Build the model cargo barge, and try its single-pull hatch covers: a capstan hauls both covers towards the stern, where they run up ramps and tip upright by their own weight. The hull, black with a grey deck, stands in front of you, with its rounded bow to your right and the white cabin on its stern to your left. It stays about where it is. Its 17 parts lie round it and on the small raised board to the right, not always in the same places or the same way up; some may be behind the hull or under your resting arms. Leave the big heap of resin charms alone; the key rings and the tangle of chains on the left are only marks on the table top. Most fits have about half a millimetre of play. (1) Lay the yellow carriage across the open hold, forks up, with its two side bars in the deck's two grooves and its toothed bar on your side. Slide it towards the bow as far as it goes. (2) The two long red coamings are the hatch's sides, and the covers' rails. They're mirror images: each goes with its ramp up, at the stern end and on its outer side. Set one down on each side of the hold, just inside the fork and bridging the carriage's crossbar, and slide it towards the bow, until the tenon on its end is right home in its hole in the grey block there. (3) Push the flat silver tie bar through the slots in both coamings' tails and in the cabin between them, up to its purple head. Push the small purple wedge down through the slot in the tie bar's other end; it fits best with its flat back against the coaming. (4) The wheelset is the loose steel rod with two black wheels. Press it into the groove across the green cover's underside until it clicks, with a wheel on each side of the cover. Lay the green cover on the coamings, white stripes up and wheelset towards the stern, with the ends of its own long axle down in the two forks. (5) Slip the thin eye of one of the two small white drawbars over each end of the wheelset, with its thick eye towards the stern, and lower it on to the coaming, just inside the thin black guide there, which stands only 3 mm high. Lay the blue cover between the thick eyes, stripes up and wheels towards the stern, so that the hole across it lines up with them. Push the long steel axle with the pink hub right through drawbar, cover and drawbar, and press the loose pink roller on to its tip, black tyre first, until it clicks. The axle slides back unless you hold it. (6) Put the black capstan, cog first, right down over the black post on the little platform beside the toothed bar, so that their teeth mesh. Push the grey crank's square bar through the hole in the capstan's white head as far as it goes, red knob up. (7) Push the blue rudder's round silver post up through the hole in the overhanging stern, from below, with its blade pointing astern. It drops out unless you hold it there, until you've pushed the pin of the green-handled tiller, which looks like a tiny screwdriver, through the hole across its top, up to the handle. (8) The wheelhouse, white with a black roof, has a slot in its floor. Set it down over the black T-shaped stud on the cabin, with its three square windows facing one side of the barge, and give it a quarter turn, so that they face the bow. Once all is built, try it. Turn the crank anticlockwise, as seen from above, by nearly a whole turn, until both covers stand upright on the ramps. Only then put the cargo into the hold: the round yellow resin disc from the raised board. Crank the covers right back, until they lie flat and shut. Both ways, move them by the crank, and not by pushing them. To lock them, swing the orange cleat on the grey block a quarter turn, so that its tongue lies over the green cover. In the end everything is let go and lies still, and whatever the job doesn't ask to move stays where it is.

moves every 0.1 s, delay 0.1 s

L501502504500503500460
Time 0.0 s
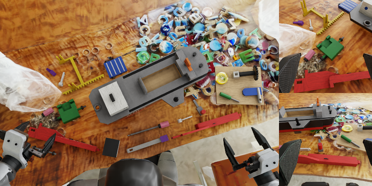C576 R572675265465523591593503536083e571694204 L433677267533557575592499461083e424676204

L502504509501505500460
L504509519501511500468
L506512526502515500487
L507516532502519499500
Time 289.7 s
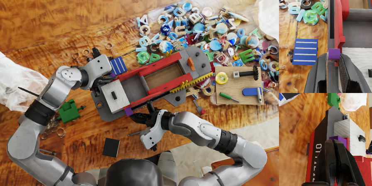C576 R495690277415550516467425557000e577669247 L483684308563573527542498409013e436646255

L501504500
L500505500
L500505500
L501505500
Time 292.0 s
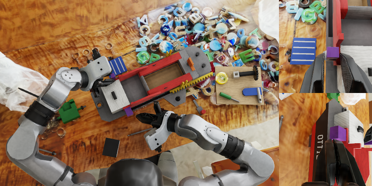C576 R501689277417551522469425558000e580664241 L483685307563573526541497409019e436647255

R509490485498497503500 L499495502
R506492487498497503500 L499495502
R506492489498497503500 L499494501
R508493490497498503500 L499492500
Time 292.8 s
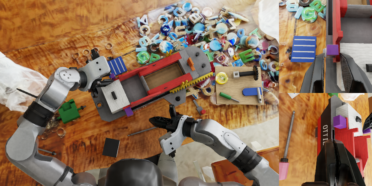C576 R511686274417551523473427563000e581655229 L482684307562574526541497409019e435646254

R507493493497499504500 L496486499503501498518
R506494494496499504500 L493483498503502498518
R508496494495500504500 L490481499504503497510
R506497494496500504500 L492486500503503498500
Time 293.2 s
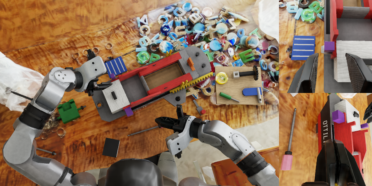C576 R515684274416550524475427564000e581650226 L480680305565573523539495408036e434646252

R502498494497499503500 L490487500504504496500
R498498494498498503500 L489488498504506494500
R497499495497498503500 L486487497505508491500
R497499495497498502500 L490491500504505494500
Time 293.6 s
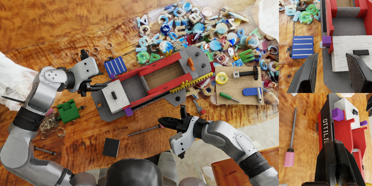C576 R516683274416549524476428565000e580649225 L476678303571568520533494406036e432647250

R497499495497498502500 L490492499505506492500
R497500495498499502500 L489494497505508489500
R497499495498498502500 L490494496505508487500
R497499495498498502500 L489492496506507485500
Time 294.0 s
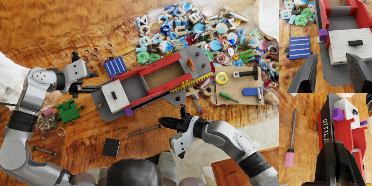C576 R516683274416549524477428565000e580649225 L472678301579560515525492403036e430650249

R497500494498498502500 L489491494506506482500
R497499495498498502500 L491491496506505485500
R497499495498498502500 L490490496508503484500
R497500494498498502500 L490490496509502482500
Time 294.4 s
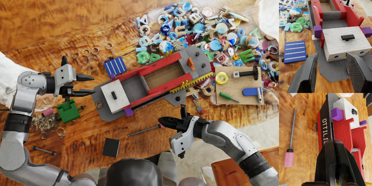C576 R516683274416549524477428565000e580649225 L469678299589545511517490402036e428653247

R497500494498498502500 L490491497508501485500
R497500494498498502500 L490488497509499484500
R497500494498497502500 L488490496509498483500
R497500494498497501500 L489491496508497485500
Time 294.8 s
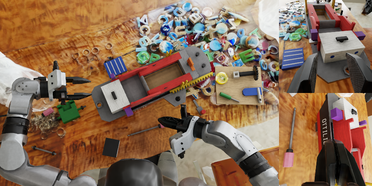C576 R516683274416548525477428565000e580649225 L465678296596526513515492402036e426656245

R497501494498498501500 L490491496509496486500
R498500494498498501500 L487491495509494485500
R497500494498498502500 L487493495508494486500
R497500494498498502500 L487491496510493488500e495509488
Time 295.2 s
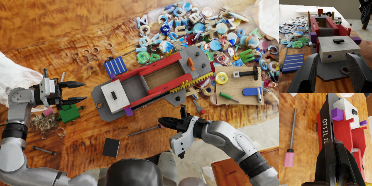C576 R516683274416549524477428565000e580649225 L462677294598509518519495402036e425659242

R497500495498498502500 L485492495510491489500e494508486
R497500494498498502500 L486488495512490489500
R497500494498498501500 L487482497515490491500
R498501494498498501500 L485487495514489493500
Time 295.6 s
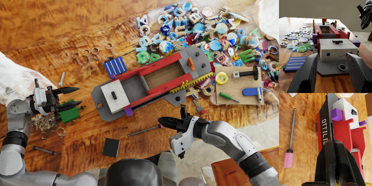C576 R516683274416548525477427565000e580649225 L458678291596496527527497404036e423662237

R497501494497497501500 L484488495513488495500
R498501494498498502500 L486480496517488497500
R498500495498498502500 L487477497517488500500
R498499495498498502500 L488481497515489501500
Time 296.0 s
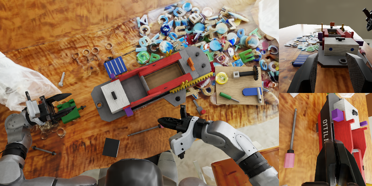C576 R516683274416549525477428565000e580649225 L452681287590490542542500409036e421664231

R497500495498498502500 L491480499514491502500
R497500495498498501500 L492484499512493503500
R497500495498498502500 L492488498509494504500
R497500495498498502500 L493491497508494505500
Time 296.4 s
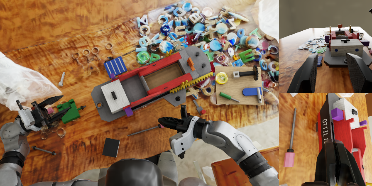C576 R516683274416549525477428565000e580649225 L448678286586488550551509414036e421663227

R496499494498497502500 L494491498507494505500
R497499494498497502500 L495491499507495505500
R497499494498498501500 L496490500507496504500
R497499495498498501500 L496492500506497503500
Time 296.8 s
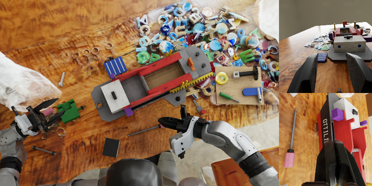C576 R516684274416549524477428565000e580649225 L445678284583491555556514418036e421662224

R497499494498498502500 L497494499504497504500e499505488
R496499494498497502500 L496496499503497504500e498508485
R497498494498498502500 L496500497501498505500
R497499495498498502500 L498499499501499505500
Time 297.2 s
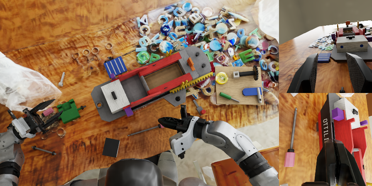C576 R516684273416549524477428565000e580649225 L444677283582491557557518420036e421663220

R497499495498498502500 L496500499501497505500
R496499495498498502500 L496499499502497505500e500505490
R497499495498498502500 L496498499502497505500e500506489
R497499495498498502500 L497499498501498504500
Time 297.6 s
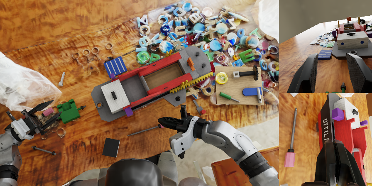C576 R516684274416549524477428566000e580649225 L442677282580495560559521422036e421663218

R496499494498497502500 L497500499500498505500
R497499494498498502500 L497499498501498504500
R497499494498498502500 L497498498502497504500
R497498495499498502500 L498498499502498503500
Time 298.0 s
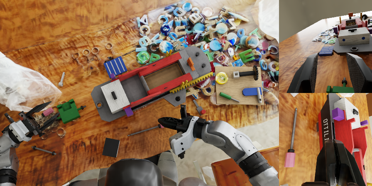C576 R516684274417549524477428566000e580649225 L441678281579499562560523423036e421664215

R496499494498497502500 L499498500
R496499494498497502500 L500498501
R497499494498497502500 L500498501
R497499495498498502500 L500498500
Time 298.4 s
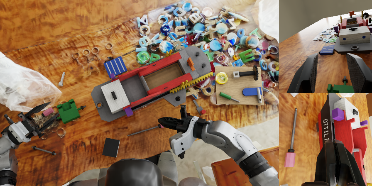C576 R516684273416549524477428566000e580649225 L441678281578500562561523424036e421664215

R497499495499498502500 L500498500
R497499495498498502500
R497499495498498502500
R497499494498498502500
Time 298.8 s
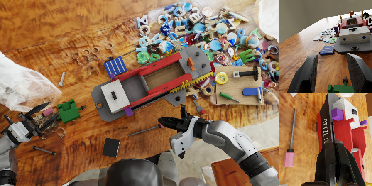C576 R516683274416549524477428565000e580649225 L441678281578500562560524424036e421664215

R497499494498498502500
R497499494498498502500
R496500494498497502500
R496500494498498502500
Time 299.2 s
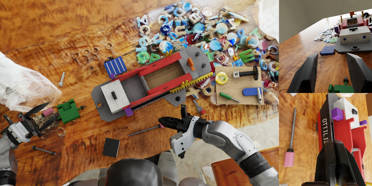C576 R516683274416549524477428565000e580649225 L441677281578500562561525424036e421663214

R497500494498498502500
R498500494498498501500
R497500494498498501500 L494502496498497507500
R497500494498498501500 L487504491496494515500
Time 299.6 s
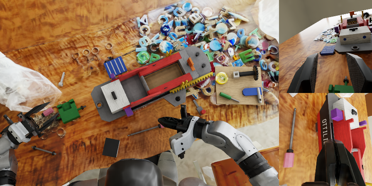C576 R516683274416548525477428565000e580649225 L440678281578502563561525425036e421662213

R497500494498498501500 L484503487495494520500
R497500495498498502500 L484501487495495521500
R497500495498498502500 L485500488494497521500
R497500495498497502500 L484502487492497521500
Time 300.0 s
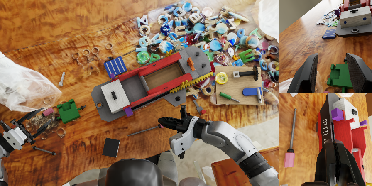C576 R516683274416549524477428565000e580649225 L434679276570525567559533426036e423658208

R498500495498498501500 L486503487491498521500
R498500495498498501500 L486504487491499521500
R498500494498498501500 L486504486490500521500
R497499494498497502500 L486504486489500520500
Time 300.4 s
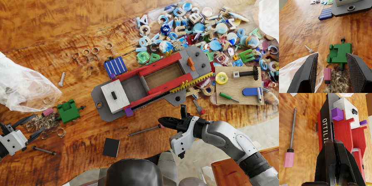C576 R516683274416549525477428565000e580649225 L430681272561550562549538422036e425653205

R497499494498497502500 L487504485488501520500
R497499494498498502500 L487505485488502520500
R497499495498498502500 L488505485489503520500
R497499495498498502500 L488505485489504520500
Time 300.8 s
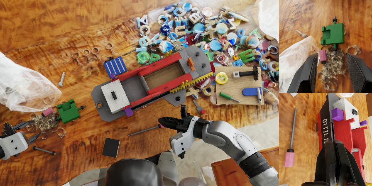C576 R516683274416549524477428565000e580649225 L427683267548571551537536415036e427649204

R496500494498498502500 L489505485489505519500
R497500494498498501500 L489505485489506519500
R497500494498498502500 L490506485489508518500
R497500495498498502500 L490507485489510518500
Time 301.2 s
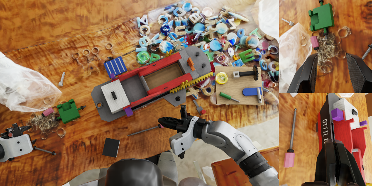C576 R516683274416549524477428565000e580649225 L424685262535586537521531407036e428647204

R497500495498498502500 L492508485489511517500
R497500495498498501500 L493508485489513516500
R498500495498498501500 L494509485489514514500
R498500495498498501500 L495510486489515512500e502490509
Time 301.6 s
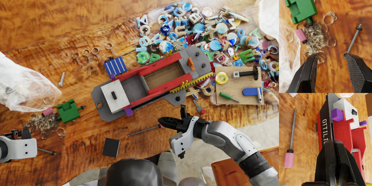C576 R516683274416549525477428565000e580649225 L423688258523595521500521402036e428645206

R497499494498497502500 L497512485488516511500e502489510
R497499494498497502500 L500513486489517509500
R497499494498498502500 L501512491492513506500
R497499494498498502500 L501513491493509504500
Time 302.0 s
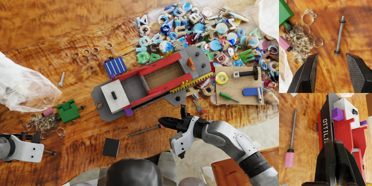C576 R516683274416549524477428565000e580649225 L424693254515599504478507403036e428643210

R497499494498498502500 L500511492495505503500
R496499494498498502500 L499509493496503503500e503492504
R496500494498498502500 L498508494497501502500e504491504
R497500494498498502500 L498506497
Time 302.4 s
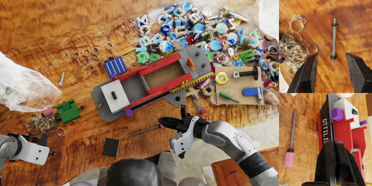C576 R516683273416549524477428565000e580649225 L424697252513599495472499404036e427642211

R497500495498498502500 L498504500
R497500495498498501500 L498506498500499501500
R497500495498498501500 L497505497
R498500495498498501500 L497504497
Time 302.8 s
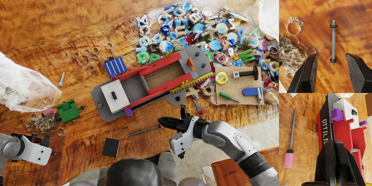C576 R516683274416549525477428566000e580649225 L425699252513599496470500405036e428641212

R497499494498497502500 L496502497
R497499494498497502500 L496501497
R497499494498497502500 L496500497
R497499494498498502500 L496500498
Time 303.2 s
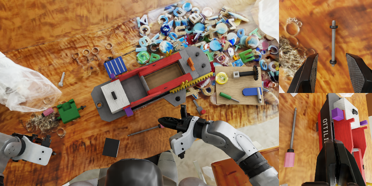C576 R516684274416549524477428565000e580649225 L425699252513599496470500405036e427642212

R497499495498498502500 L496500498
R497499495498498502500 L496500498
R496499494498498502500 L496500497
R497499495498498502500 L496500497
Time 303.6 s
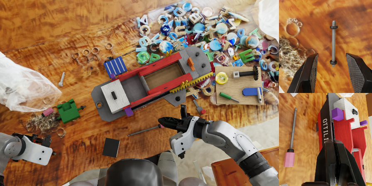C576 R516683274416549524477428565000e580649225 L425700252513599496470500405036e427642213

R497499495498498502500 L496499498
R497499495498498502500 L497499498
R497499495498498502500 L497499498
R497499495498498502500 L497499498
R497499495498498502500 L497499498
R497499495498498502500 L497499498
R497499495498498502500 L497501498
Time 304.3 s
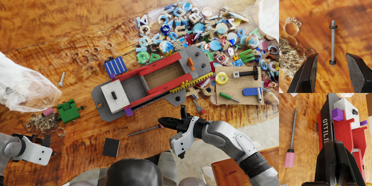C576 R516683273416549524477428566000e580649225 L425700252513599496471500404036e427642212

R497500495 L498504499
R498500496 L499510499
R499500498 L500514499
L500512499
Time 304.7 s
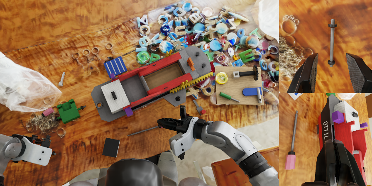C576 R516683273415548522477428566000e580649225 L424702252512599496472500404036e427642212

L500511499
L500510500
L500510499
L500508499
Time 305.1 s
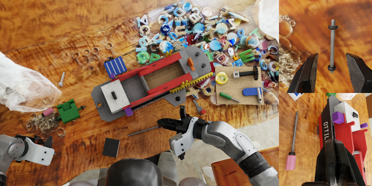C576 R515683272415548522477429566000e580649225 L424706252512599496472500404036e427643213

L500507499
L501507500
L501507500
L501506500
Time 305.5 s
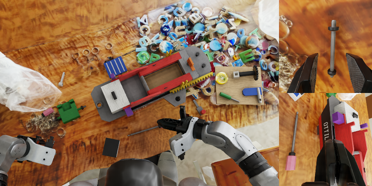C576 R515683272415548522477429566000e580649225 L424708252512599496472500404036e426643214

L500505499
L500504499
L500503499
L500502499
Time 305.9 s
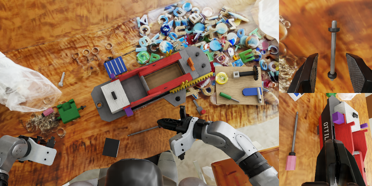C576 R515683272415548522477429566000e580649225 L424709251512599497472500404036e426643214

hold
hold
L501501500500500501464
L501501500500500501464
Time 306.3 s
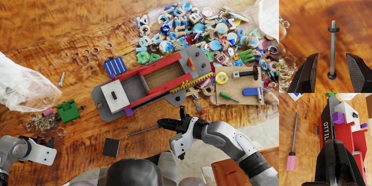C576 R515683272415548522477429566000e580649225 L425709251512599496472500404022e426643214

L500500500500500500479
hold
hold
hold
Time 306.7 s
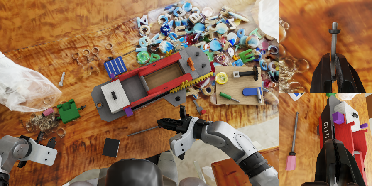C576 R515683272415548522477429566000e580649225 L425709251512599496472500404005e426643214

hold
hold
hold
hold
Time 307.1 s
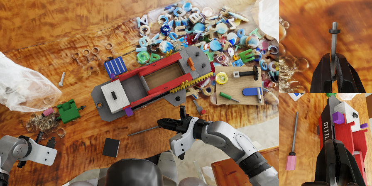C576 R515683272415548522477429566000e580649225 L425709251512599497472500404005e426643214

L500496500
L500492500
L500483501502500500496
L500475502504500500496
L501470502509501499496
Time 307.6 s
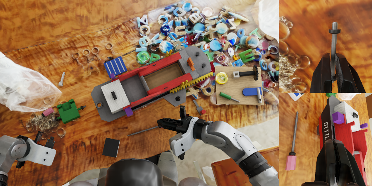C576 R515683272415548522477429566000e580649225 L425705251512599498473502404005e427642212

L503468503513502497496
L504470503517502495496
L507473503520503494496
L509479502520503492496
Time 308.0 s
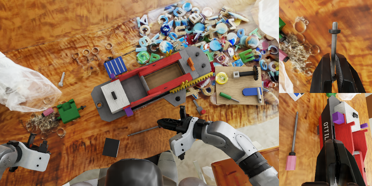C576 R515683272415548522477429566000e580649225 L425694252517597517471521407005e430641205

L511482501520503491496
L513486502519503489496
L514487502519503488496
L516489504518504487496
